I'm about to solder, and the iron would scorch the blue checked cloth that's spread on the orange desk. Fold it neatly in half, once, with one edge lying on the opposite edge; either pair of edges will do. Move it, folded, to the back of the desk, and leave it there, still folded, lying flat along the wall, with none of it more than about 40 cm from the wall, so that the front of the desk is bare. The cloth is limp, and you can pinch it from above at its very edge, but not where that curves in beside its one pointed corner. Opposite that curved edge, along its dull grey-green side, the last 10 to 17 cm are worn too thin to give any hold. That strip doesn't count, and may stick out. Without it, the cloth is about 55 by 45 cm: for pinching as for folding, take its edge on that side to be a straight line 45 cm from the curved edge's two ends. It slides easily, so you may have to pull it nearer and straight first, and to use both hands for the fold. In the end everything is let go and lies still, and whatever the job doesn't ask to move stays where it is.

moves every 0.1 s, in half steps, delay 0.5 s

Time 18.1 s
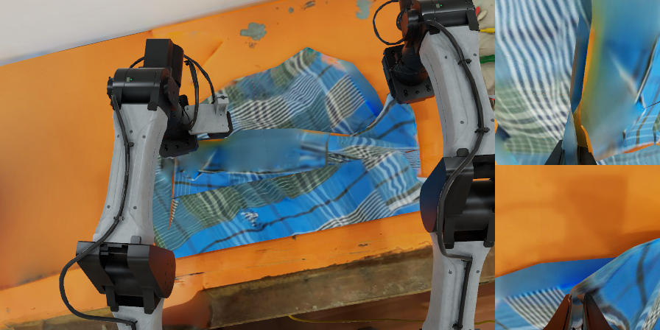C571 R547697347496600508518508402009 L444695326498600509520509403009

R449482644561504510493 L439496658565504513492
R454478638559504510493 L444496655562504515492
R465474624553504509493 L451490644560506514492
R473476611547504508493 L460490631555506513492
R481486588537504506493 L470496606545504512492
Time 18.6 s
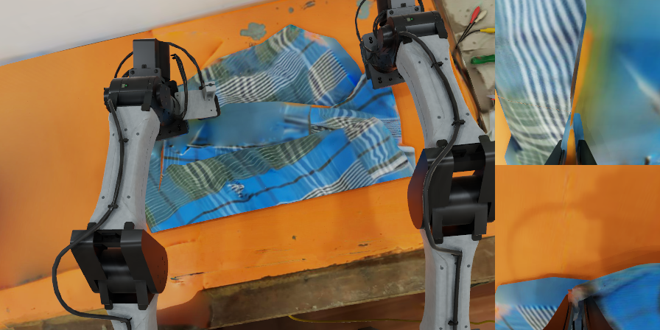C571 R538703366491593535518536408009 L435702344494594533521533408009

R486496571530502505493 L475506587535504510492
R493508543518502503493 L482516558523504508492
R495514528510502500493 L485522540515504507492
R498520514 L488528524509502506492
R498518512 L488528522507502505492
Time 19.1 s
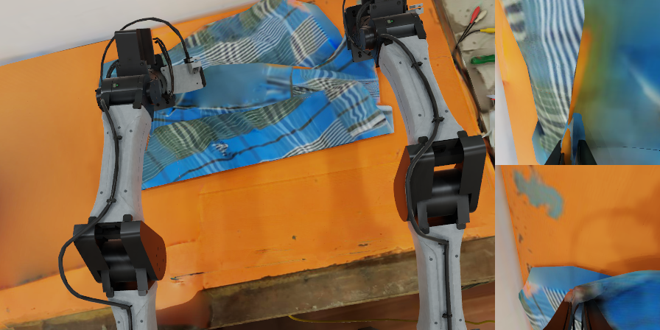C571 R530699386487579560515562423009 L427700365490580559518559422009

R498518510 L488528522507502505492
R498516510 L489524518507502505492
R501516508 L489524518505502505492
R499516506 L489524514503502505492
R499514504 L492520511
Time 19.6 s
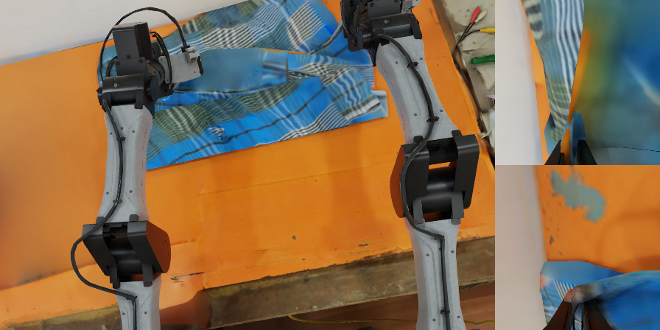C571 R529697392486573567513569429009 L426698371489574566517567428009

R500516502 L491522505
R500516502 L492522501
R500516502 L494518497
R500514500 L495516495
R500514500 L495514495
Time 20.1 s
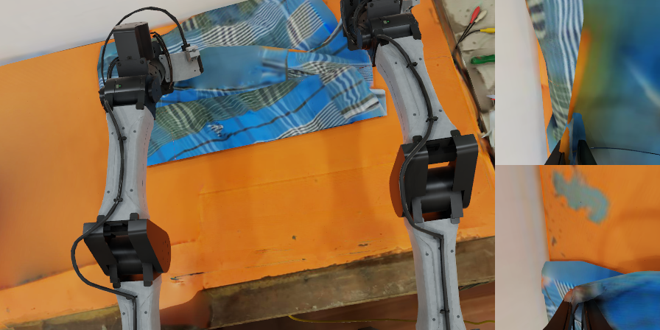C571 R529697393486572568512570429009 L426698374488572569515570430009

R500514500 L495512493
R500514498 L497512493
R500514498 L497512491
R500514498 L497510491
R500512498 L497510491
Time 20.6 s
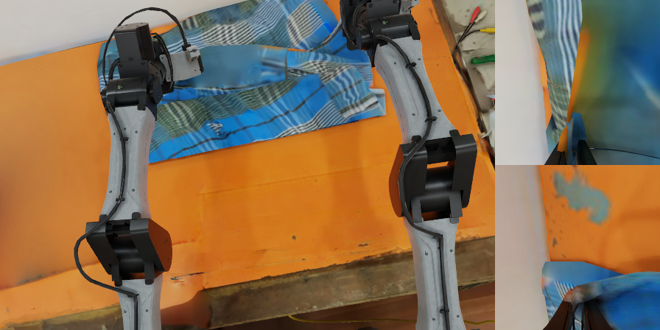C571 R529697393486571569511570430009 L426700375488570570515571431009

R500512498 L497510491
R500512498 L497508491
R500512498 L499506494
R500512498 L499508494
R500510498 L499508494
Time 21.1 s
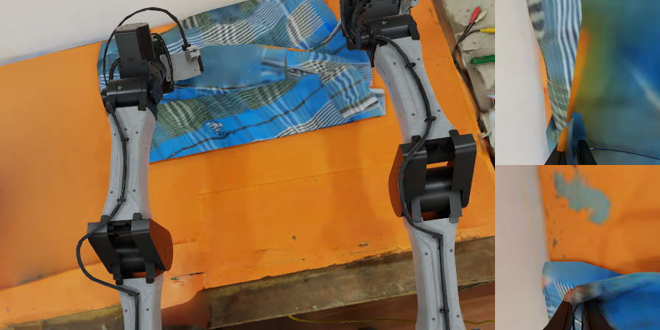C571 R529698394486571569511570430009 L426700375488570570514571431009

R501510496 L499506494
R501510496 L499506494
R503510496 L499506494
R503510496 L499506494
R503510496 L499506494
R503510496 L499506496
R503510496 L501504496
R503508496 L501502494
R503508494 L501502494
R503508494 L501502494
R503508494 L501502494
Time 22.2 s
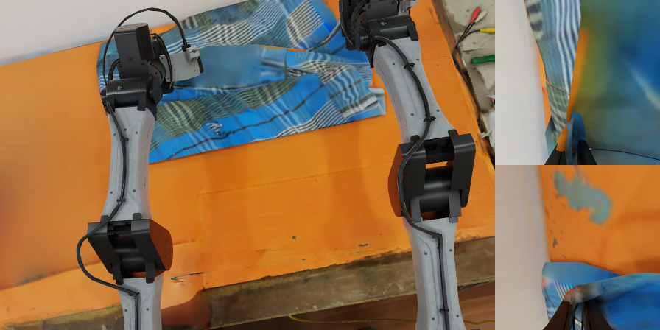C571 R529698394486571569512571430009 L425700375489570570514571431009

R503508494 L501502494
R503508494 L501502494
R503508494 L501500494
R503506494 L501500494
R503506494 L501500494
R503506494 L501498494
R503506494498500500516 L501498494498500500516
R503506494498500500516 L501498494498500500516
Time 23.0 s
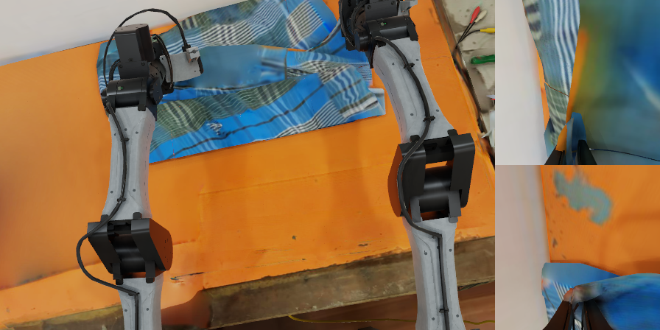C571 R529698394486571569512571430009 L425701375489570570514571431009

R503502494498500500512 L501496496498500498512
R501460508508502503500 L508446524519498497500
R497430518513502504500 L513434531523498496500
R497432516513502506500 L511436530523496496500
R500422510513502506500 L512424522523498496500
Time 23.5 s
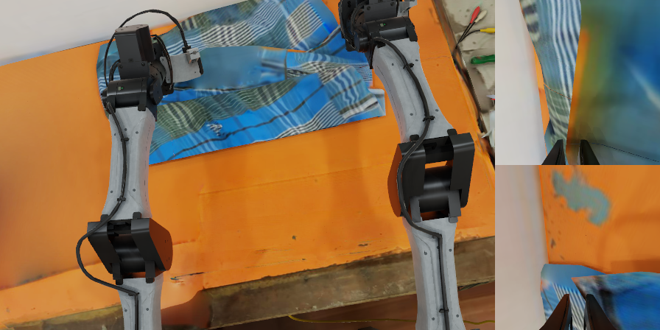C571 R529702393487572568513569429017 L425705373488574566513567427017

R501424496509502506500 L514412514521498497500
R501402480509502506500 L515390494519500497500
R504380466507500505500 L517358485520500499500
R507362446507500505505 L520334463520500499505
R509354433508500503505 L524316453523500498505
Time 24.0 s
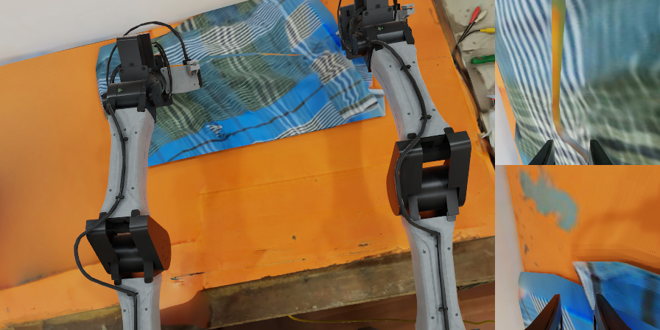C571 R529705392488575565515566427023 L423709370488578562513563423023

R513368409494500501523 L525324433511500496523
R517378399484500499521 L532340420499500496521
R521400386472500497525 L535372400483500493525
R524420370462500496515 L537400378471500491515
R526434370466500496509 L535416374471500493509
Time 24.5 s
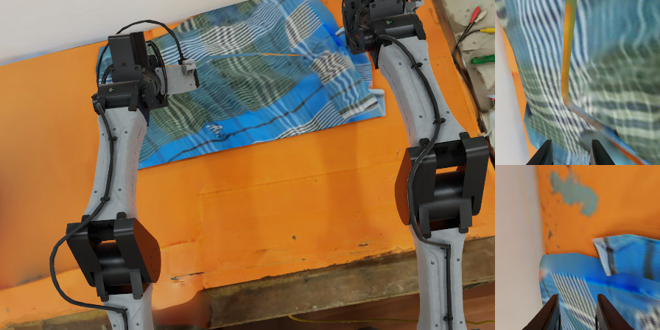C571 R530691386487574566514567428026 L424698364487578561514562423026

R527440373472500497500 L533422376477500492500
R524454394480500499500 L529432397489502494500
R518470416486500500500 L526446419495502495500
R511490449490500500500 L520464451
R507502471494500501500 L516476478
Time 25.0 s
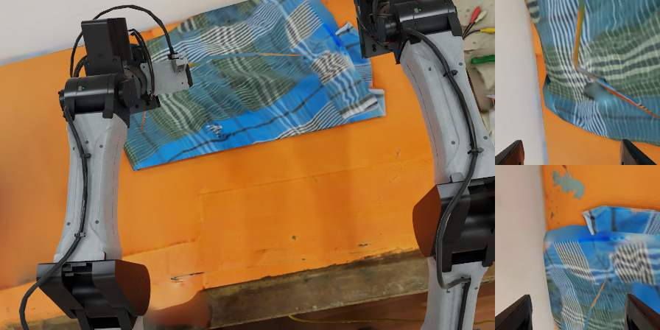C571 R532670369488581558515559421062 L427674349488582556516557419062

R505500485 L514484488
R504496488 L514484490
R504488490 L515482492
R503486492 L515480492505502497500
R503486492 L513478494507502497500
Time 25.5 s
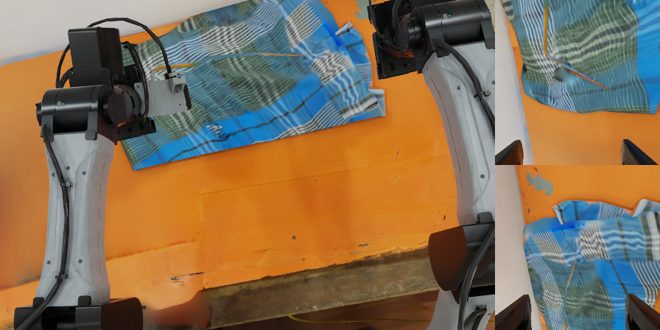C571 R536662353490586550516551416063 L430665333489587548517549415063

R501488496 L511478496507502497500
R498496498 L504482501
L501492506
R498504502 L501502508
L499504506
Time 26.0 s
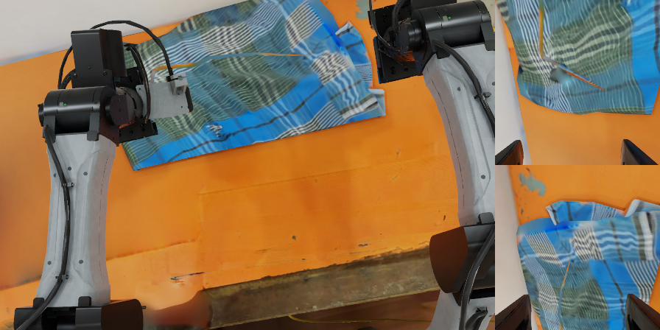C571 R536663352490587549515550415063 L431666332490588547517548414063

L499504504
L498506502
L500506502
L500506502
L500506500
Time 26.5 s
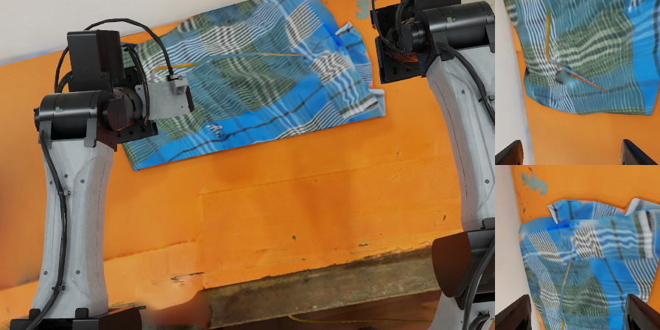C571 R536661351489586549515550415063 L432663332491586550517551415063

L498506500
L500506500
L500506500
L500506500
R500504502 L498506500
R500506500 L500506500
R500506500 L500506500
R500506500 L500504502
R500506500
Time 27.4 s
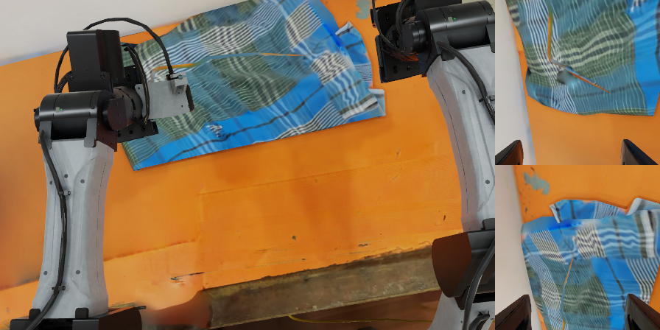C571 R536661352489586550515551415063 L432662332491586550517551416063

R500506500
R500506500
R500506500
R500506500
R500506500
R500506500
R500506500
R500506500
R500506500 L500496500
R500506500 L500496500
R500506498 L500496500
